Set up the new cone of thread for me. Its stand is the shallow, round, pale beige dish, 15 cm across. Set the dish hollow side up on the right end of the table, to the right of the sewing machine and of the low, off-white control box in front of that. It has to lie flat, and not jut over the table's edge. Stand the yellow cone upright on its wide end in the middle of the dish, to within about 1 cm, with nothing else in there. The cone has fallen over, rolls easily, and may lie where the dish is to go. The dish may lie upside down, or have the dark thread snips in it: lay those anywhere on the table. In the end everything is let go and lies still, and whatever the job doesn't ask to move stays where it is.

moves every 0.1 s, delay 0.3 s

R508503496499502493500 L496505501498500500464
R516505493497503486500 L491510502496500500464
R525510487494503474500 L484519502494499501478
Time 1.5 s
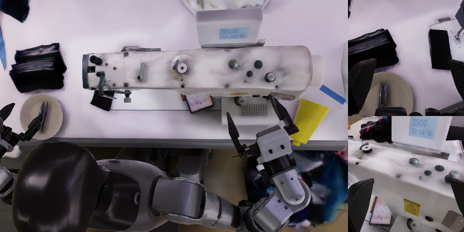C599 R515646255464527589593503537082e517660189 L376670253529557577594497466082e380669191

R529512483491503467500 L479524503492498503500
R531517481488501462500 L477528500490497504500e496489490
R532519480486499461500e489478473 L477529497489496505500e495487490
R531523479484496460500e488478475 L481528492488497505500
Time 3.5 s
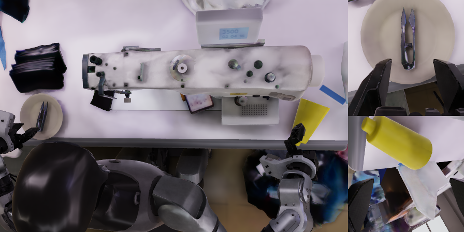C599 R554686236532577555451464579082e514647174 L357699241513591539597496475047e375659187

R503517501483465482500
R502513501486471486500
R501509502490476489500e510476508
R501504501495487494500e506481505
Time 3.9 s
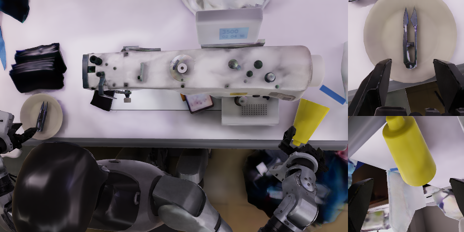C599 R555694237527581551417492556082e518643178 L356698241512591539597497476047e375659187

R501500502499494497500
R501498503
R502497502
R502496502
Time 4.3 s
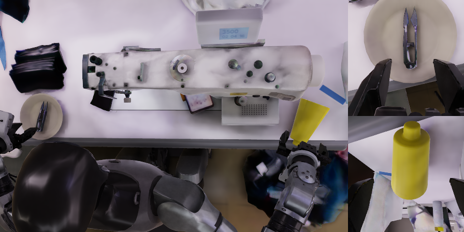C599 R554697236524584549407504537082e520638180 L357698241512591539597497475047e375659187

R502496502
R502496502
R502498501
hold
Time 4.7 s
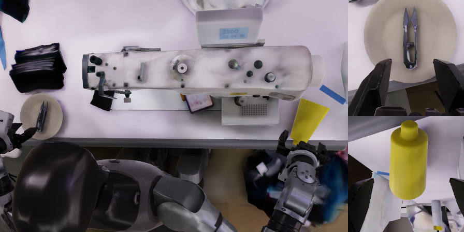C599 R554697237523584549407504537082e520638180 L357698241512591539597497475047e375659187

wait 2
R502505504 L501507503
R505511508 L501514506500499500500
R508521513500499500500 L503524510
R510527513e512507523 L504530510
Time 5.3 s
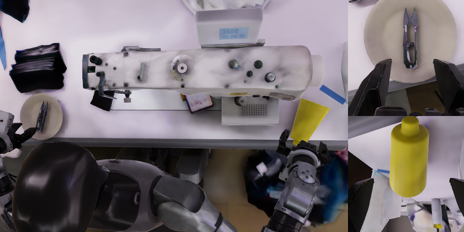C599 R555697238524583550407504537082e521639181 L357698241512591539597498475047e375660187

R511531513e512507527 L505531509
R511531514 L504528509
R508530507 L504523507
R505525502497500501500 L504518505
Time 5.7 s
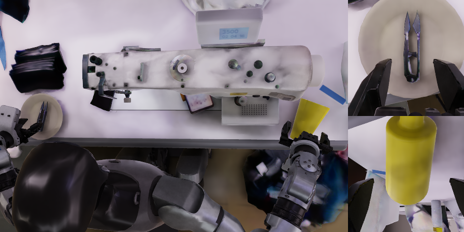C599 R558703245523583551406505534082e524643187 L357706245512591540597498476047e376663190

R503516497497500500500e503502510 L503511502
R501509496e502498506 L502506501
R499503499 L502503501
R499502499 L502502501
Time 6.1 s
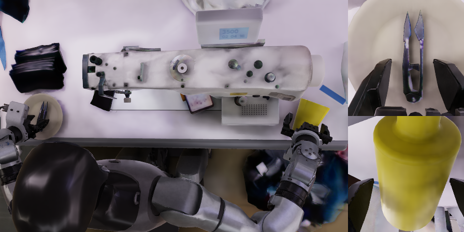C599 R560711248523583551406504535082e525646193 L358712247512591539597498476047e377666192

R499502500 L503501501
L502501501
L502501501
L501501501
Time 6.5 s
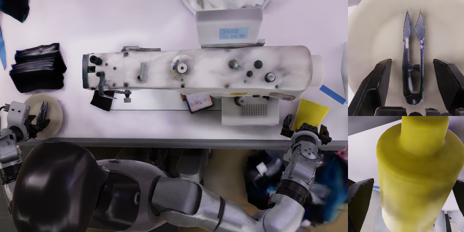C599 R560712247523583551407504535082e526646194 L358713247512591539597498476047e377666192

hold
hold
R500500500500500500460 L500500500500499500460
R500500500500500500460 L500500500500499500460
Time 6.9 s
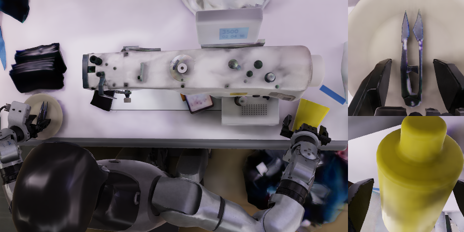C599 R560712247523584550407504536082e526646194 L358713247512591539597497476047e377666192

R500499500500500500460 L500500500500499500468
R500500500500500500460 L500499500500500500478
R500500501500499500460 L501499500500500500478
R500499501500499500460 L500500500500500500478
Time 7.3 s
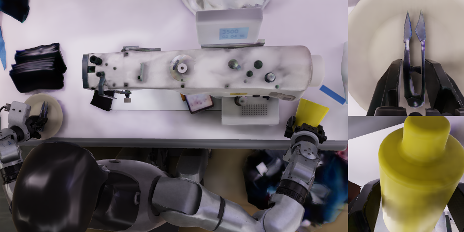C599 R560712247523584550407504536062e526646194 L358713247512591539597497477023e377666192

hold
hold
R500493500 L500491500
R500487500 L500482500
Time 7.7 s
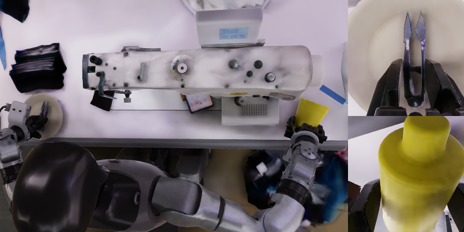C599 R560712247523584550407504535062e526645194 L358713247512591539597497477023e377666192

R500478498 L500470500
R499471501e502468499 L500464501
R500477504e502474502 L501474502
R498489507504501501490 L502487501
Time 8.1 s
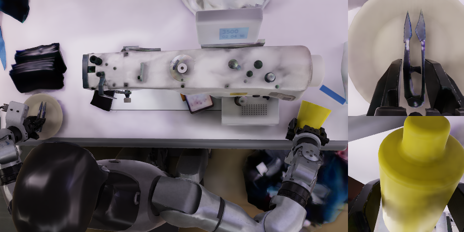C599 R561709245523584548407505535062e526642194 L358708247511592539597499477023e376665192

R498496507505501501490 L501497500
R500498502 L501498500
hold
hold
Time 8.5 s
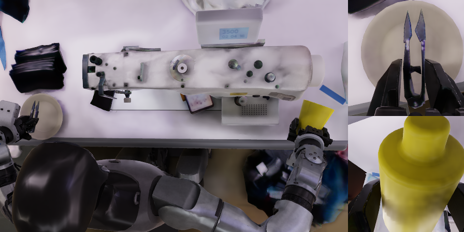C599 R560704246522584550406505534062e527636194 L358702247511591539597499477023e374662192

hold
hold
hold
R501498491501508504490 L508500503
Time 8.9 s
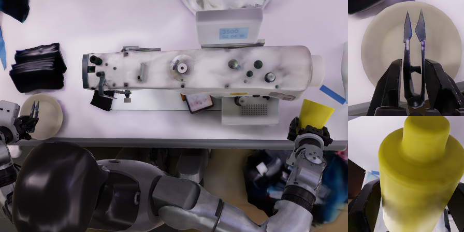C599 R560704246522583550406504535062e527636193 L358702247511591539597498477023e374662192

R502496483502516507490 L516501505
R500492472504526513490 L528502508
R497487469506531517490 L535504509
R487485469508532522490 L539504510
R478484473509530525490 L540505509
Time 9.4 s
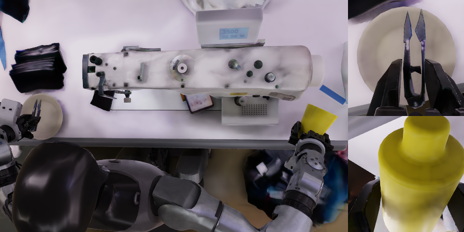C599 R561703240525584547413498550062e525634190 L362701249511591540597499477023e374663194

R465487477510527528490 L538506508500501498490
R473491490508516520490 L527505503498500500490
R467493491508515521490 L528504504e486482509
R457493489508517525490 L532505507e487486514
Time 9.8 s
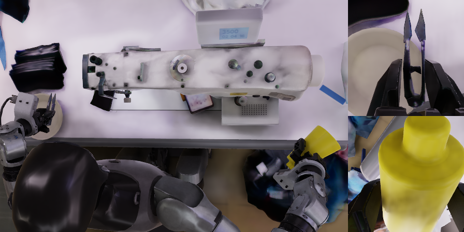C599 R557698226520588544444474579062e521630181 L375702254512591541597498476023e375666198

R442493485509521533490 L540506508499499496490
R435491494509520535490e482486485 L534510505500500494490
R432490498507520536490 L520515501499500496490
R427490501504520538490 L507517499e497493495
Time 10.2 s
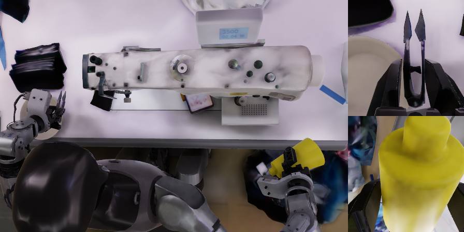C599 R544696221506587549472455585062e515627175 L383704257508591540597501477023e373666201

R425489505503519539490 L503516501e494490495
R425489509500517540490 L503516502
R426488512498517540490 L504515504
R428489517498516542490 L502513503
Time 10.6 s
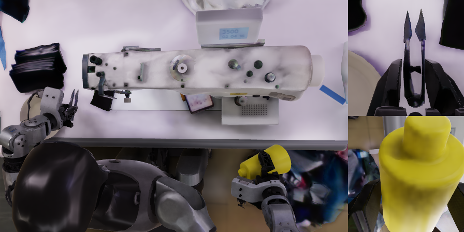C599 R522693220482582554512448584062e511623171 L387709255511592537597498476023e373666202

R430489522499516542490 L502510502
R434494530499515542490e513526504 L502506501e498496500
R435497535499516541490e514541504 L502504500e497495500
R438504538499514537490 L502502501
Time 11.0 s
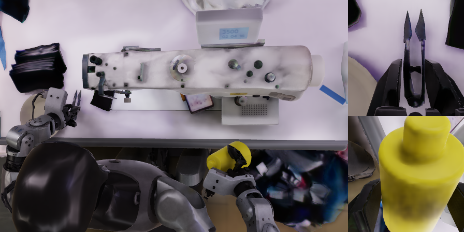C599 R499690226457570557548463580062e512624172 L387713256511592539597498476023e372664201

R440509535496511532490 L504501501
R451510526495507523490 L502501501
R459509514493503516490 L502500501
R474504503495501509490
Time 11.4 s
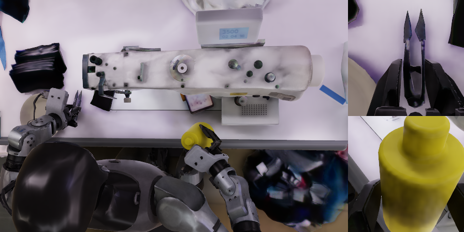C599 R479692241442547567570485570062e516638176 L387714256511592539597498477023e372663200

R483499499498500506490
R490495497500500505490
R491493499501499504490
R491492499501499504490
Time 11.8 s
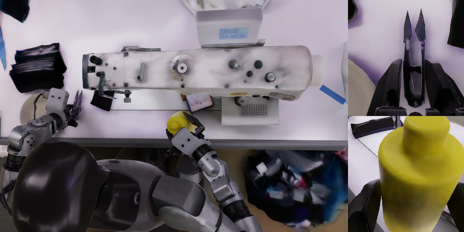C599 R471696245440545566573497568062e517650179 L387714257511592539597498477023e372663201

R491492499501499504490
R493493499501499503490
R496496499
R497497500
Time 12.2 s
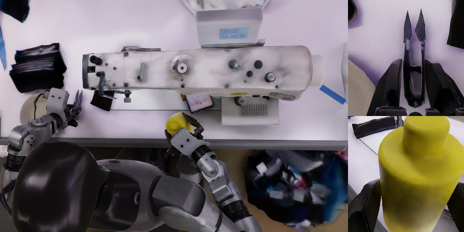C599 R470695245439544566573498568062e517650179 L388714257511591539597498477023e372663201

hold
hold
hold
hold
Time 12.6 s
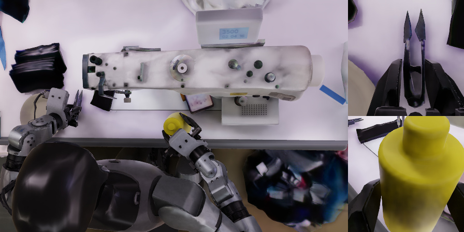C599 R468694245438542566573499569062e517650179 L388714257511591539597498477023e372663201

R501503500 L500500500500500500514
R501505500 L500500500500500500514
R501509500 L499490497500500500511
R500512499 L498479493
R500513499 L494467490501497497500
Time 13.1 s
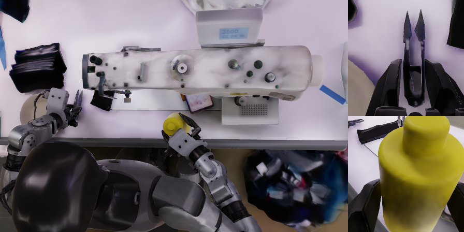C599 R469694245438543566573499568062e516650179 L388714257511591539597498477034e372663200

R500514498 L489462489503493493500
R500513498 L478462488505486487500e499474470
R500513498 L470463488507480483500e503474465
R500511498 L463469488508474478500
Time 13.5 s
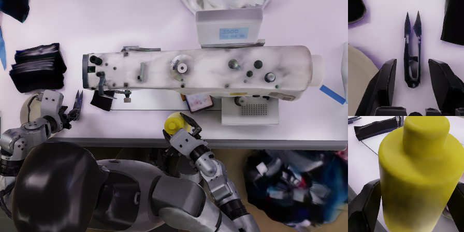C599 R469698245439542567573500568062e516653179 L386706253513591540598495481036e372659196

R500509499 L463474486507471475500
R500506499 L461483478505470475500
R500503499 L462490471503470474500
L463495465502469475500
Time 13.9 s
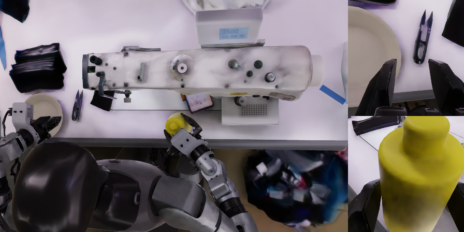C599 R469702245439543566573500568062e515655180 L375696247523583550595469507036e374653185

L463497462502467476500e509486484
L466502464502467477500e507490488
L469506470503467477500
L476516480503467475500
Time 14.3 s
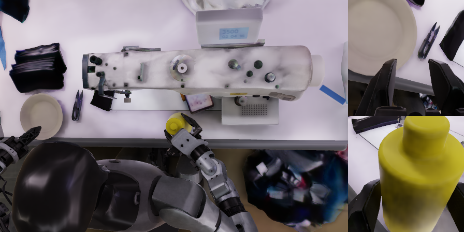C599 R469702245439542566573499568062e514655180 L363694235527574562573443538036e377651179

L481524484501468473500
L488525489500474476500
L492522490499480481500
L496512494499489489500
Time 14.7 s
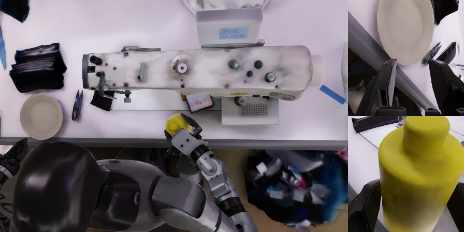C599 R469702245438543566573499568062e514655180 L354699228520564574535424555036e378652179

L499505494498495495500
L500500495
L500499497
L499499496
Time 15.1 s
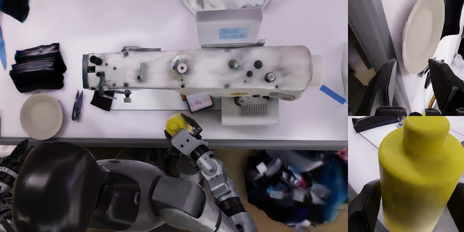C599 R469702245438543566573499568062e514655180 L352705226517561577513421559036e377656182

L499499496
L499499497
hold
hold
